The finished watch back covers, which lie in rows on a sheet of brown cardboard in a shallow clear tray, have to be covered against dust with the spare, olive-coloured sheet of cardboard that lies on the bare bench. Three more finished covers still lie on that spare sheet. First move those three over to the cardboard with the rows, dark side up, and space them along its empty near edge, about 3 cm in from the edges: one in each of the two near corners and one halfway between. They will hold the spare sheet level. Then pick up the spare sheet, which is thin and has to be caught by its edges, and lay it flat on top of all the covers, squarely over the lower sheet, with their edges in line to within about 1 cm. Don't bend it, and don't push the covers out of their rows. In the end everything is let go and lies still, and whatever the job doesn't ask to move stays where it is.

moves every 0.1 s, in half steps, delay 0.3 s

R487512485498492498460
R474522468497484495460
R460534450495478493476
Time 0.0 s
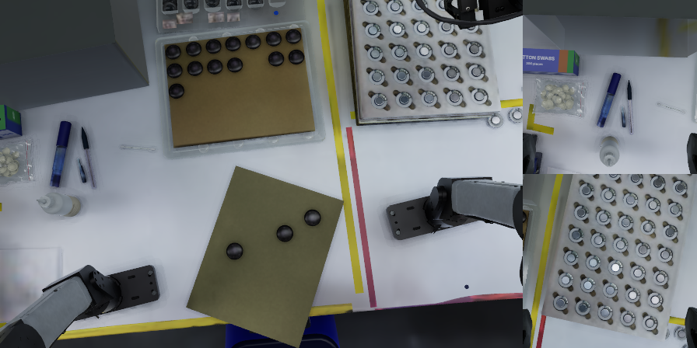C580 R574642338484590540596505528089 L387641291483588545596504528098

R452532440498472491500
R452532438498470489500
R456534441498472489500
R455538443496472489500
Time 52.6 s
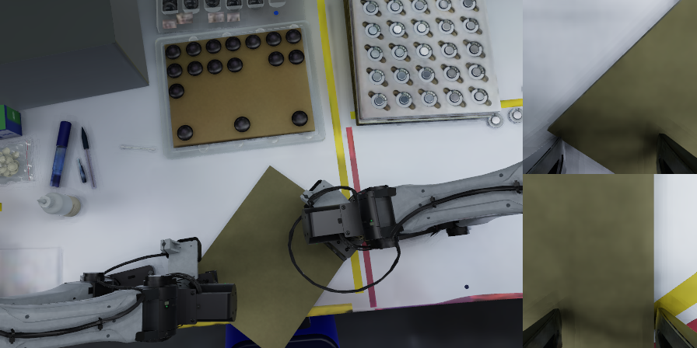C580 R532717257491599487567516572061 L459718227501600500598499521059

R499500504 L501500496
L501500496
L501500496
L501500496
L501500496
L501500496
L501500496
L501500496
L501500496
L501500496
R498502498498500502500 L504502501499500496500
R495504493495500503500 L505504507500500492500
R496504491493502505500 L506504510499500487500
R495502487490502506500 L508502512501500488500
R498502483488506506500 L506502518503500486500
R500502480488510506500 L505502526505500487500
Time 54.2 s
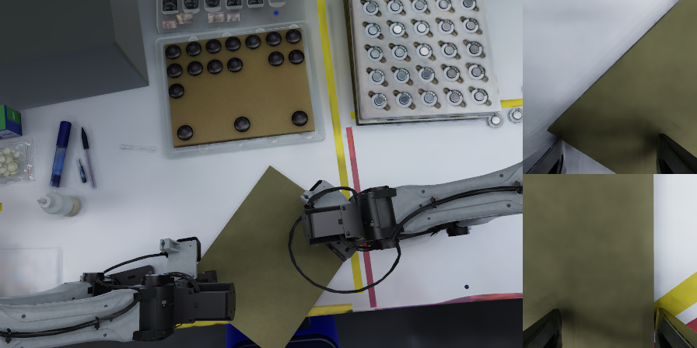C580 R532717257490599487567516572061 L459717227504600499598496521059

R503504470489514504500 L502504537507500489500
R507504461489516502500 L502504548510502494500
R508504455488516499500 L500506553513502499500
R509504453486518499500 L502504556515504499500
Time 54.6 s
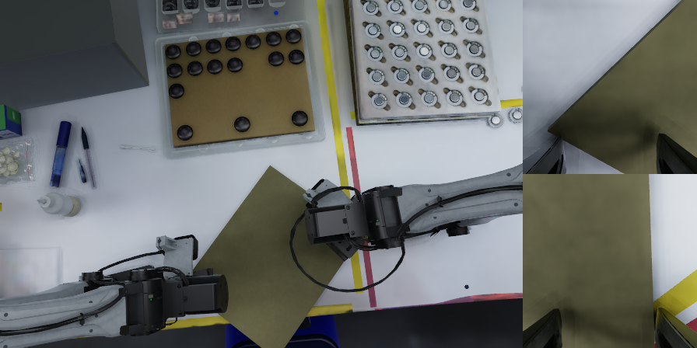C580 R531717257486598488570518569061 L459717228511599495597490522059

R500500500500500500500 L500500500500500500500
R500500500500500500500 L500500500
R496500509 L505498485
R494500507 L503500488
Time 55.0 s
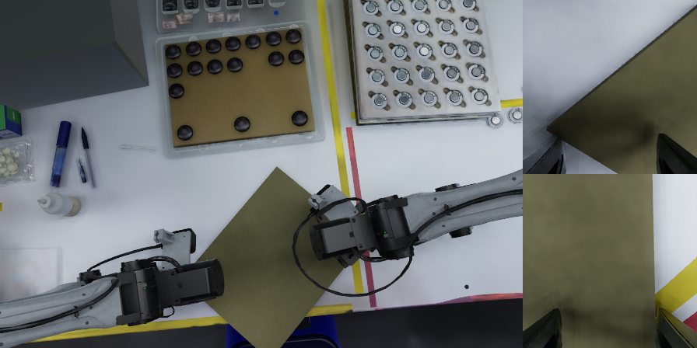C580 R532717254485598489573519566061 L458717230512599493597490524059

R494500507 L503500488
R495500505 L502500490
R495500505 L502500490
R494500507 L503500488
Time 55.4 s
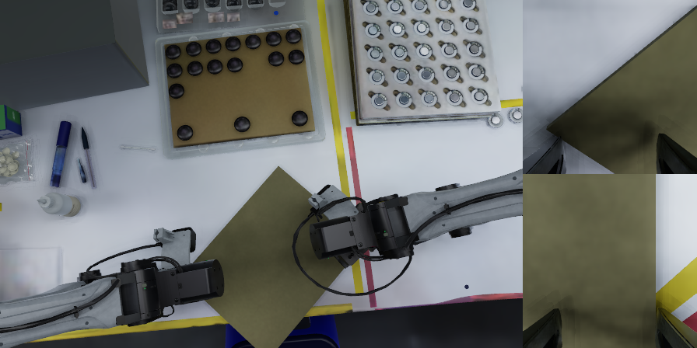C580 R532717254485598487573519566061 L458717230511599496597490522059

R494500507 L502500492496498499500
R495500505 L500500498
R494500507 L500500500
R494500507
R494500507
R494500507
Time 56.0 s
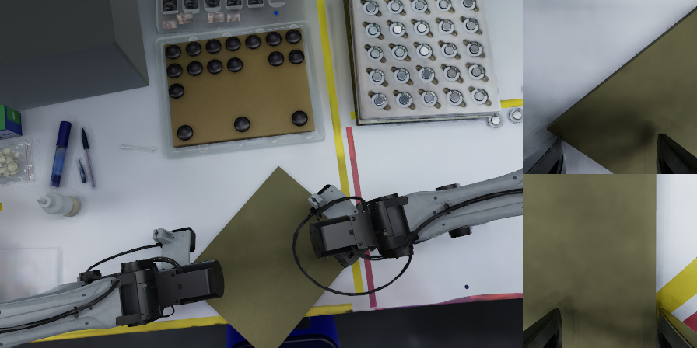C580 R532717254485598487573520566061 L458717230512599495597490523059

R494500507
R494500507
R494500507
R494500507
R494500507
R494500507
R494500507
R494500507
R494500507
R494500507
R494500507
R497500505
R498500502500500500500
R500500500
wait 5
R498500498 L502502502
R497502493 L505502507500500500500
R495502493498502500500 L506502510
R494502488498504500500 L506502512
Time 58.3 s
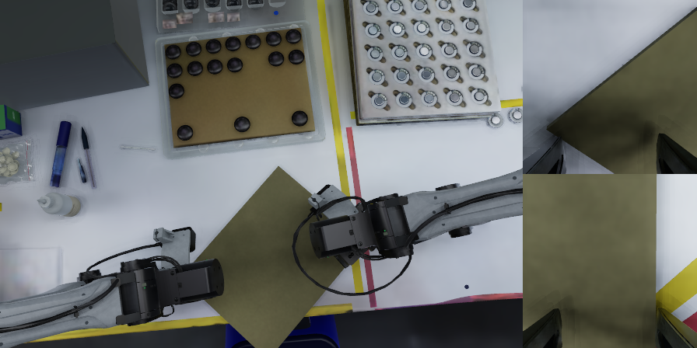C580 R532717254485598487573520566061 L458717230512599495597490523059

R495502487496506499500 L509500516
R496502483496506501500 L508498520
R498500481496506501500 L507498524509500498500
R499500477494506501500 L508498528511502498500
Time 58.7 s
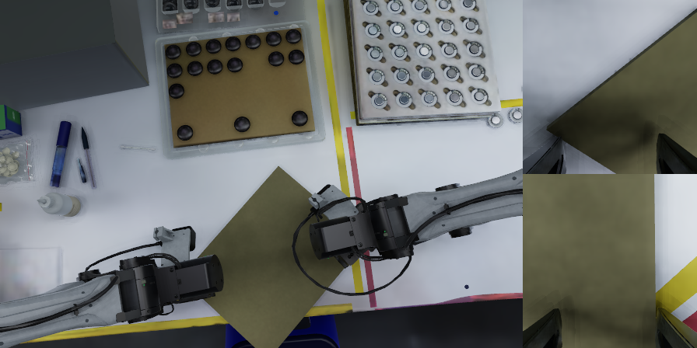C580 R532717254485598489574519565061 L458717230512599492597490523059

R502500474492506500500 L507498534513502499500
R500500471490508500500 L506498538515500499500
R501500469488508499500 L507498541515500499500
R501500467488508499500 L507498541516500500500
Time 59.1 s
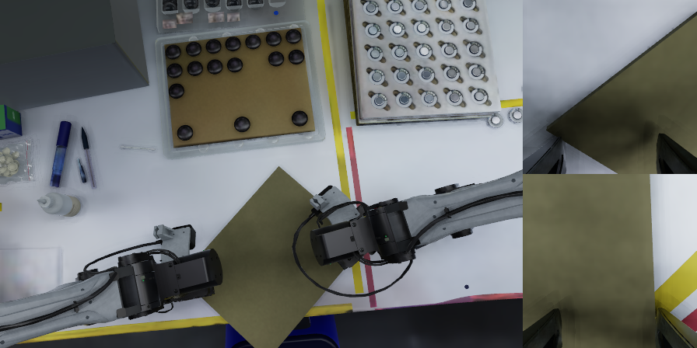C580 R532717254484598491575518563061 L458717231513599490597490523059

R504500466486508499500 L509498543516500500500
R504500464486508499500 L508498545518500500500
R504500464484508498500 L510498547518500500500
R502500464484508498500 L511498550519500498500
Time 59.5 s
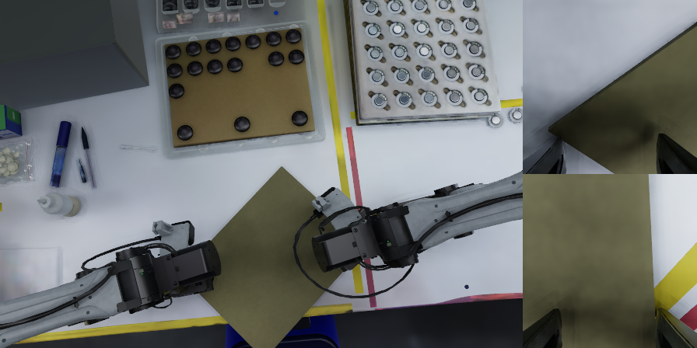C580 R533717253483598493577517561061 L457717233513599490597490523059

R502500462484508498500 L511498550521500499500
R502500462484506498500 L513498552521500499500
R503500460484506498500 L513498552521502499500
R501500461484508498500 L512498554521500499500
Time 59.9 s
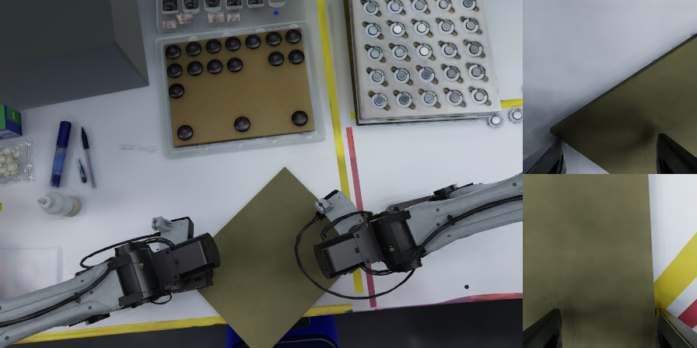C580 R533717251483598493580518558061 L457717234512599489597491524059

R501500461484508498500 L514498554523502499500
R500500463484508498500 L516498555523500497500
R498500463484506498500 L516496557523500497500
R499500461484506498500 L517496559523500497500
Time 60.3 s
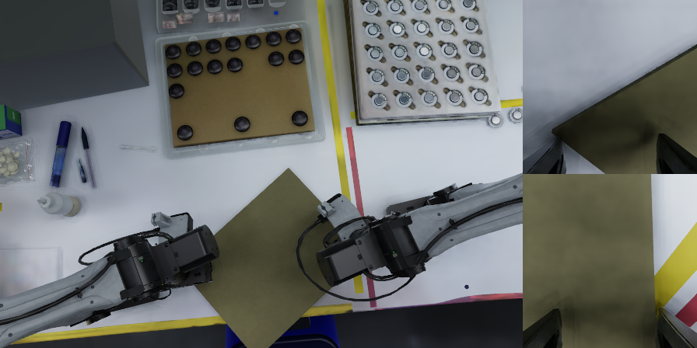C580 R534717249482598493581519555061 L456717236512599489597491523059

R499500461486506499500 L519496560523500497500
R497500460486506499500 L519496560523502497500
R497500460486508499500 L521496560524502495500
R497500460486508499500 L523496561524500495500
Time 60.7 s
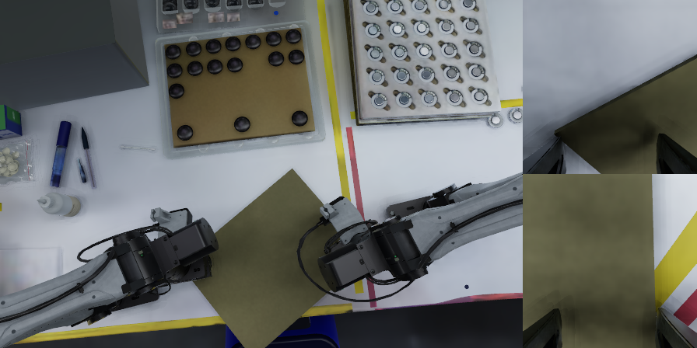C580 R534717247482598493583519552061 L456717239511599490597492524059

R497500458486508499500 L525496563524500495500
R495500458484508498500 L527496563524500495500
R495500458484508498500 L528494566524500493500
R493500457484508498500 L528494566524502493500
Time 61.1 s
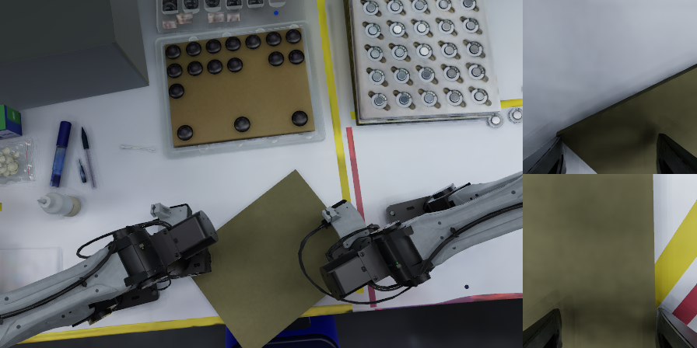C580 R535717246482598494585519550061 L456717241510599489597493524059

R494500456484506500500 L530496568526502494500
R494500456484508500500 L529498570526502494500
R492500455484508500500 L531498571526502492500
R491500457484508500500 L532496575526500492500
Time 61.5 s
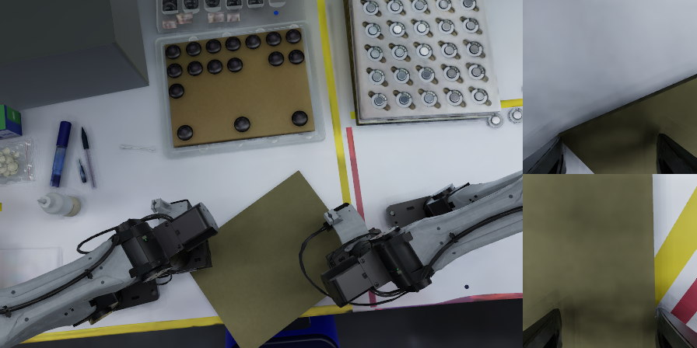C580 R535717244482598495586518547061 L456717242508599488597495524059

R490500455484508500500 L534496575528502492500
R490498455484506500500 L536496578531502491500
R488498452484506500500 L536496578531502491500
R488498452483508502500 L539496581531502489500
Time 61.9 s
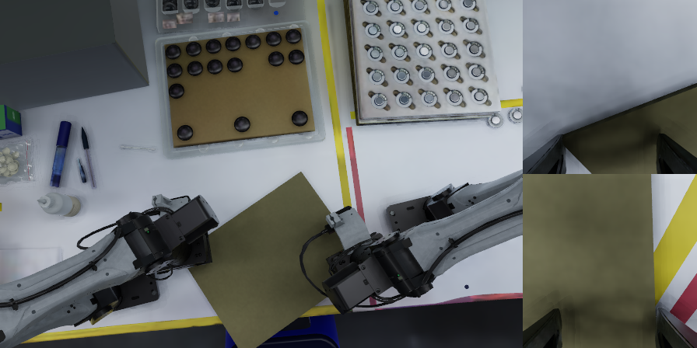C580 R535717243482598496588518544061 L455717244507599486597496524059

R486498454483508502500 L541496581529502490500
R486498454483508502500 L543496583531502489500
R484498453483508502500 L543496583531502489500
R484498451483508502500 L544494586532502487500
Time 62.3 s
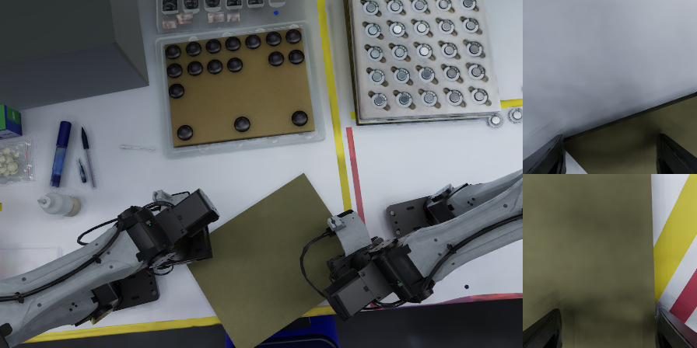C580 R535717241482598496589518541061 L455717246507599486597497524059

R482498451483508502500 L548494589532502487500
R482498451483508504500 L550494589532502487500
R480498450483508504500 L550494589534502485500
R480498450483508504500 L552494589534502485500
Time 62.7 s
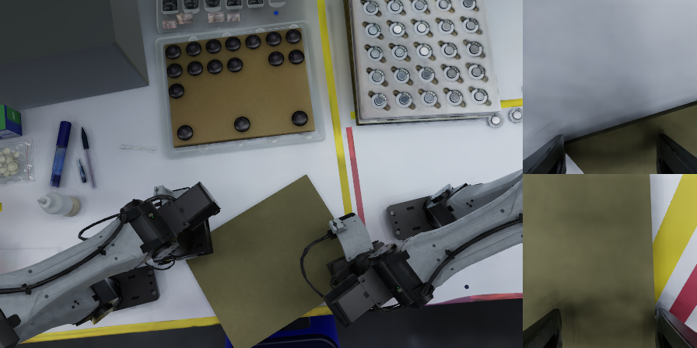C580 R535717240482598497591517538061 L456717248505599485597498524059

R486496454483506504500 L547494584535502483500
R491496459482504506500 L540492579533502483500
R496496462482502506500 L534492575533502483500
R497496467483500504500 L533492573534502485500
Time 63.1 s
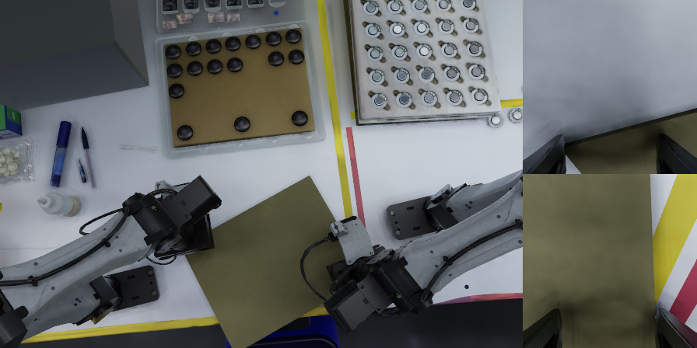C580 R535717238483598498592517535061 L456717250504599485597499524059

R497496469485500503500 L534492569532502485500
R496496472487500501500 L533494565532500487500
R496496472487500501500 L533494563530500486500
R496496472487500501500 L533494563529500488500
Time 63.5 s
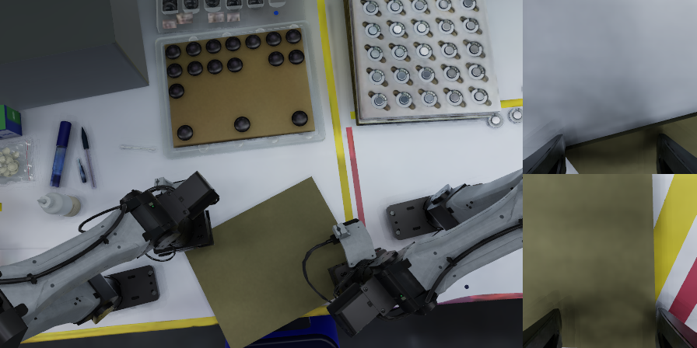C580 R536717237481598496592519534061 L456717251506599486597497524059

R495496474487500501500 L533494563529500488500
R495496474487498501500 L533494563529500488500
R495496474487498501500 L533494563529500488500
R495498474487498501500 L533494561529500488500
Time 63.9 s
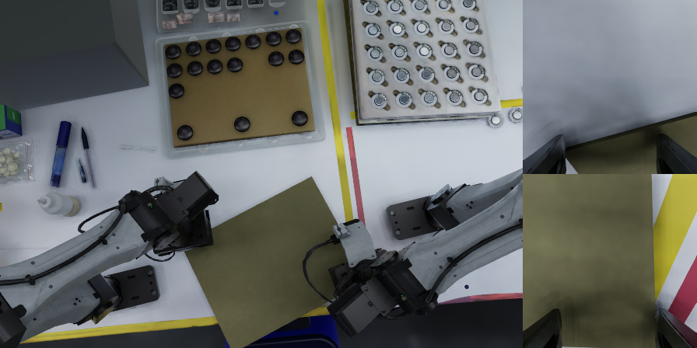C580 R536717237481598496592519533061 L456717251507599486597497523059

R495496476489498502500 L533494563529500488500
R494498480491500502500 L533494563529500488500
R494498482491500502500 L533494563529500488500
R493496484493500503500 L533494563529500488500
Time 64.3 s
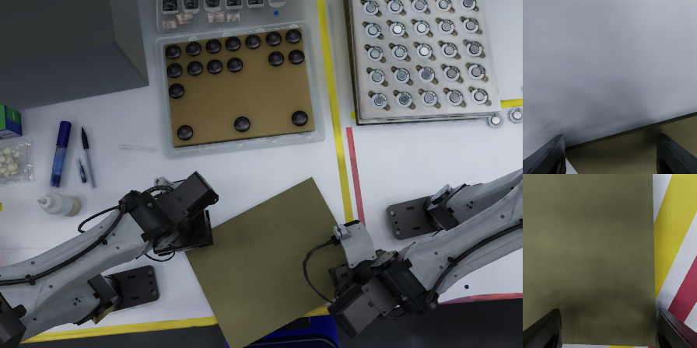C580 R536717236481598494592520533061 L456717252507599486597497523059

R492498488493500503500 L533494563529500488500
R492498490 L533494563529500488500
R493498494 L533494563529500488500
R492498498 L533494563529500488500
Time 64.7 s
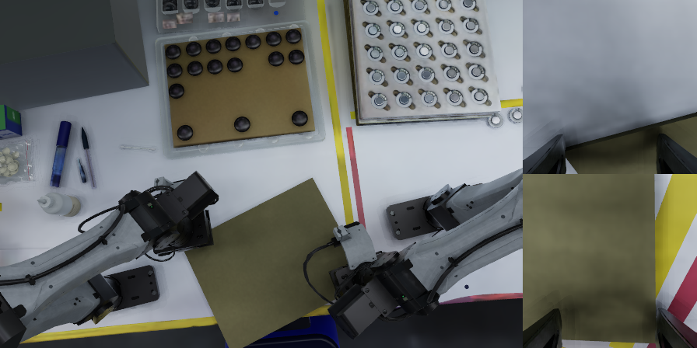C580 R536717234481598492592520533061 L456717252507599486597497523059

R492498498 L533494563529500488500
R492498498 L533494563529500488500
R492498498 L533494563529500488500
R492498498 L533494563529500488500
R492498498 L533494563529500488500
R492498498 L533494563529500488500
R492498498 L533494563529500488500
R492498498 L533494563529500488500
R500500500500500500500 L500500500500500500500
hold
hold
L503500505
L502500502
L500500500
L500500500500500500500
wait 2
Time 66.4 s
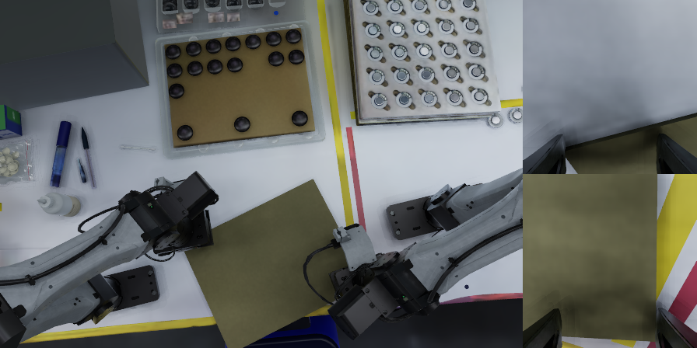C580 R536717234481598491592521533061 L456717251507599487597496523059

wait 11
R505486503 L497486497
R509472506500498500500 L491470494502498500500
R505462522500496500500 L497462479504496499500
R501458539504494501500 L512454472512494494500
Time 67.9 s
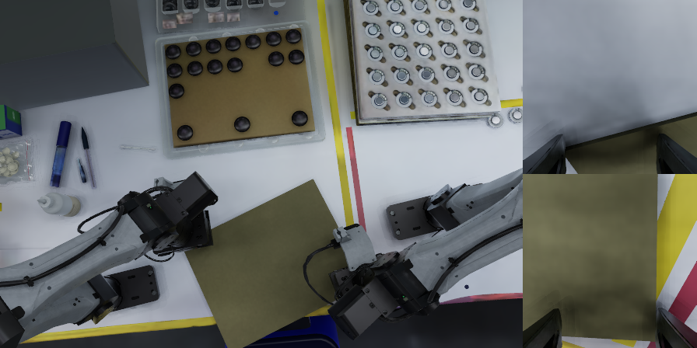C580 R536717234482598490592521533061 L455717251507599486597497523059

R491468559507492497500 L530464458514494493500
R481478574509490496500 L537476447514490493500
R476484579509486496500 L541484444513484495500
R473484576507482497500 L547484447516480491500
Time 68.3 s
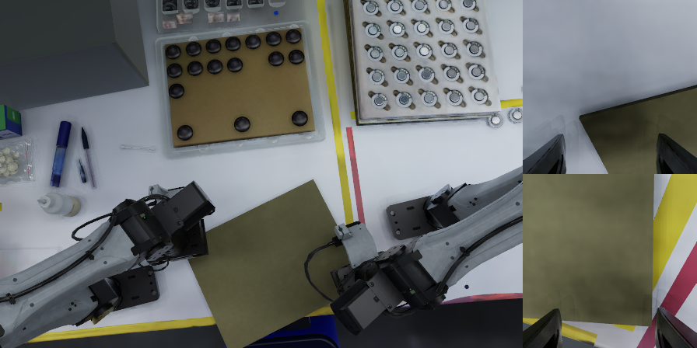C580 R535713236480597487592523532061 L454713245505599486598498521059

R471486573506480499500 L554484451517476489500
R468488569504478499500 L558484453517476487500
R479490547504480499500 L551482475514476485500
R482494535504480499500 L554484479512476484500
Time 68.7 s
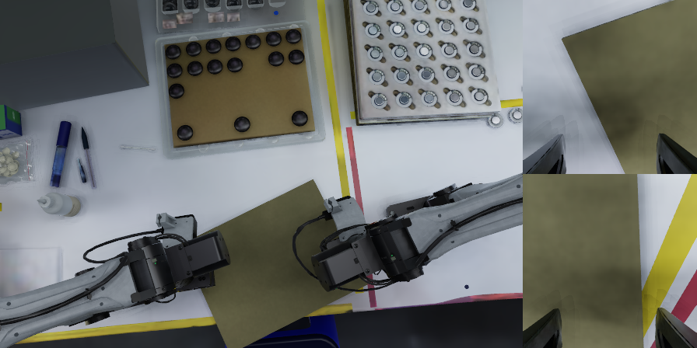C580 R530713250482598488592521533061 L458713230501600491598501519059

R484494527504482501500 L557484482510478482500
R480496526504486501500 L559486474510484482500
R480494526503490503500 L562480479509486479500
R482488516503492505500 L563478485509486479500
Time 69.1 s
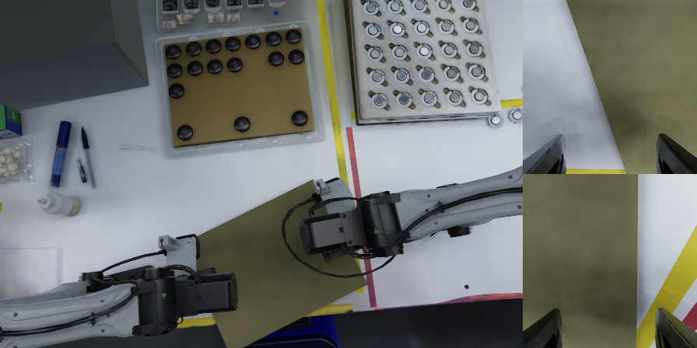C580 R529714255485598488591519538061 L459714225500600495597502525059

R483486511503494505500 L562478487507488479500
R488484508503494503500 L560480489507490479500
R488486508 L558480488505492479500
R490486508 L558480486505492479500
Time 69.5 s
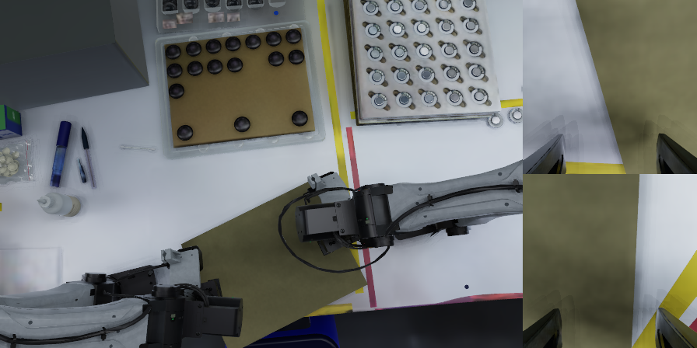C580 R528715257485598487590519540061 L461715221500600498596501527059

R490486508 L559480485505492479500
R492488508 L556478488502494480500
R499494506 L553476493502494480500
R507498506 L550476497502494480500
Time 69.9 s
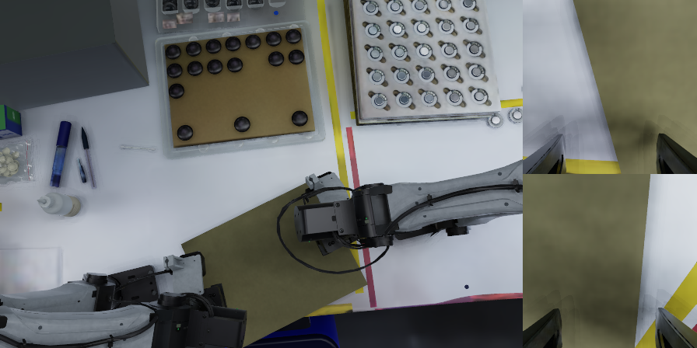C580 R526714258483598487588521542061 L462716219500600500596500528059

R507500506 L550476497502496480500
R505500505 L548476496502496482500
L546476496500496482500
L540478497502498484500
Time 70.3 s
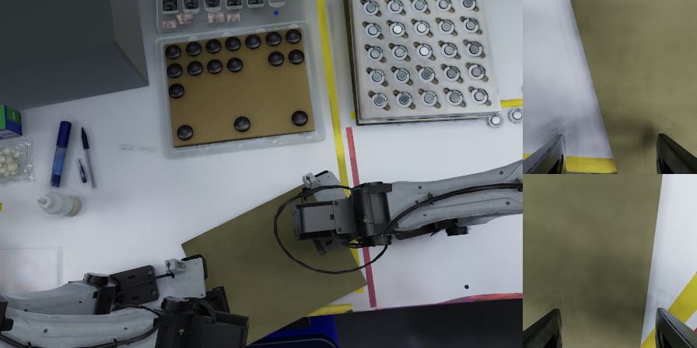C580 R526713258484598487588520542061 L463716219501600500596499530059

L525488499500498490500
L512492501501500494500
L504496501
L502496500
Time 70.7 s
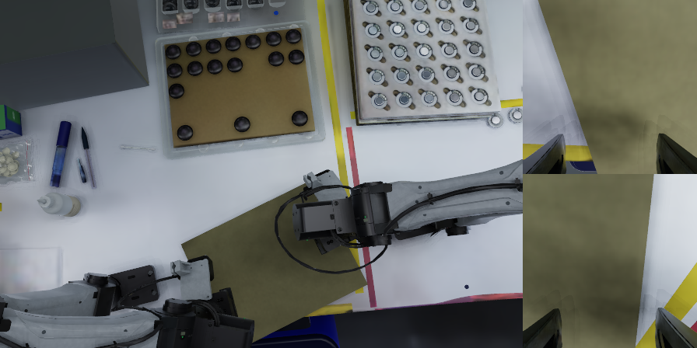C580 R526713258484598488588519543061 L469714218507600501595493531059

hold
hold
hold
hold
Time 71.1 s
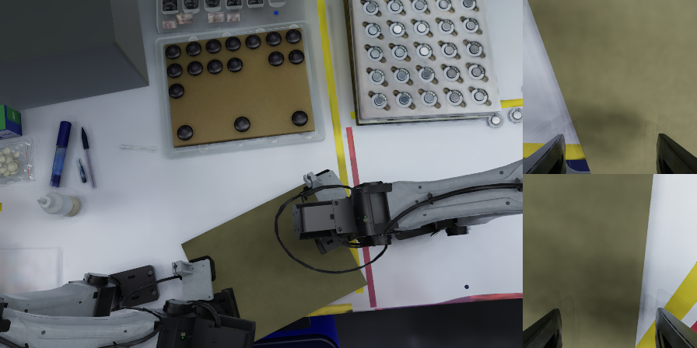C580 R526713258484598488588519543061 L469714218508600502595492531059

hold
hold
hold
R497506497 L500506500
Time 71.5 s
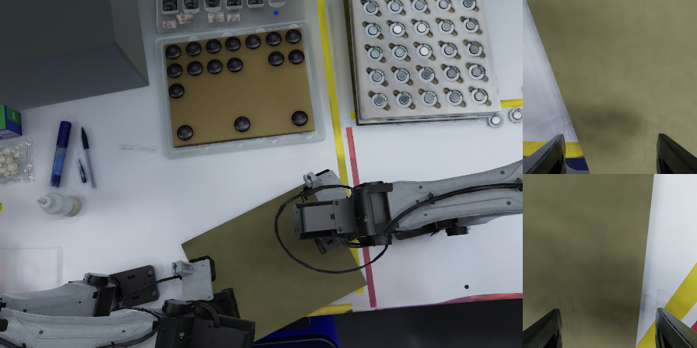C580 R526713258484598488588519543061 L469713218509600501595491531059

R495510497500502500500 L500512500
R495516495 L500516500
R495520495 L498522500
R498524498 L494526501
R502524498 L489530502
R505524497 L483530502501500506500
R507522497 L481530504500500508500
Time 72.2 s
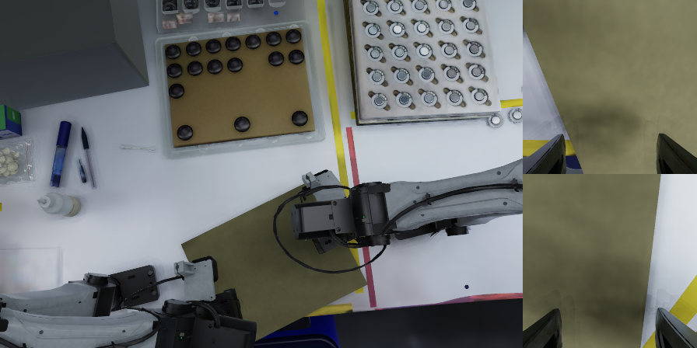C580 R525714258483598488589520542061 L471714218512599501594489531059

R507522497 L481530504500500508500
R509520498 L483528502500500508500
R509518498 L481526502500500508500
R509516498 L481524504500500508500
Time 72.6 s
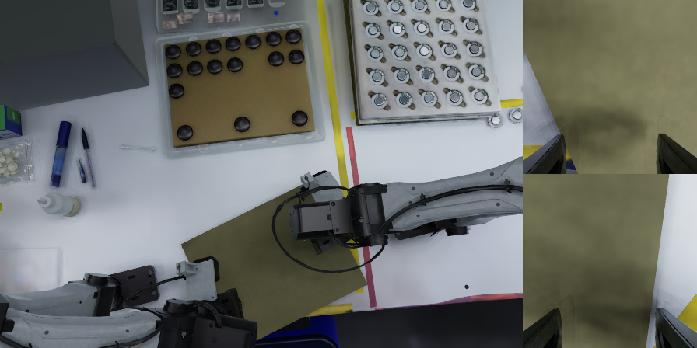C580 R524716258483598488589521542061 L472715218512599501594488531059

R509516498 L481522504500500508500
R509516498 L479522503500500508500
R509512498 L479522503500500508500
R505508497 L481518502501500506500
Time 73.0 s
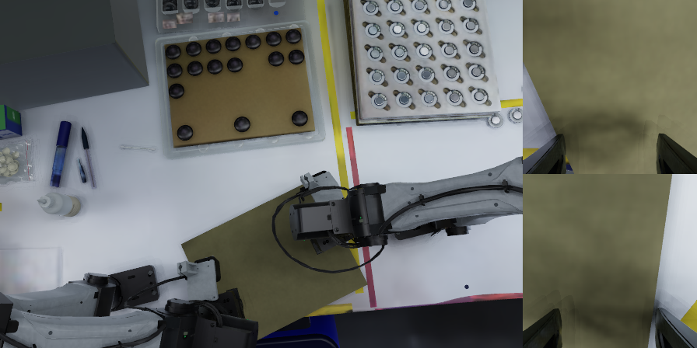C580 R524716258483598488589521541061 L472715218512599501594488531059

R505508497 L492510500
R504508499 L492508500
R504508499 L494508501
R504508499 L494508501
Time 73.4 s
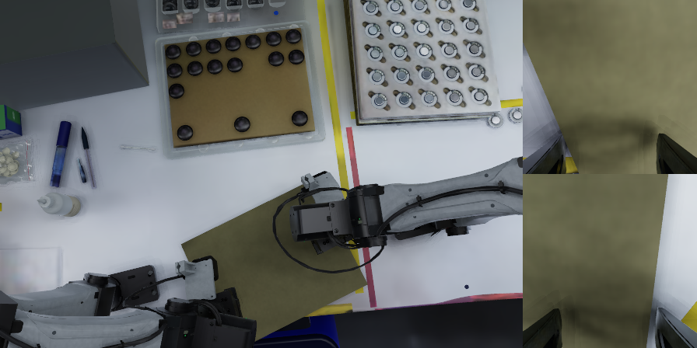C580 R525717258483598489589520541061 L470717218510599501595490531059

R506508499 L494508501
R505508497 L492508500
R505508497 L492508500
R504508499 L493508503
R504506499 L494508501
R504508499 L494508501
R507508497 L492508500
R501504496 L495506503
R499502496 L499504504
R494502492 L503502505
R488500489 L507502506
R484500488 L510500508
R480498487 L512500509
R478496487495500503500 L514498509
R476496487495500505500 L515498507
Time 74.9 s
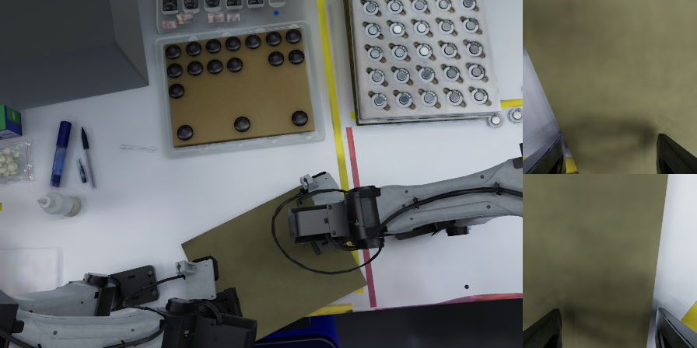C580 R525717258486599491589516542061 L470717218509600501595491531059

R478496487494500507500 L513498507
R478494487494500507500 L513498507
R478496487494500509500 L513498507
R478494487494500509500 L513498507
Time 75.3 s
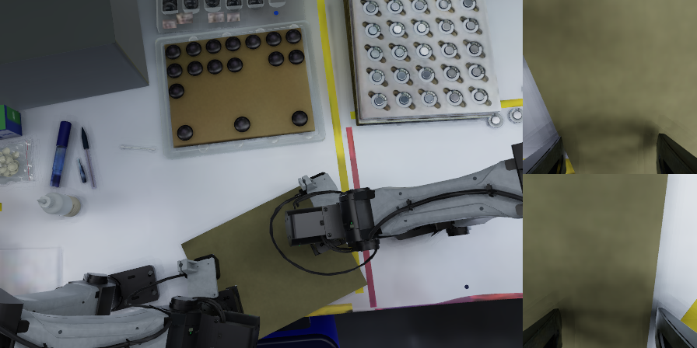C580 R525717258488599492590515541061 L471717219508600500595492531059

R478494487494500509500 L511498505
R478494487494498509500 L511498505
R478494487494498509500 L511498505
R478496487492498508500 L511498505
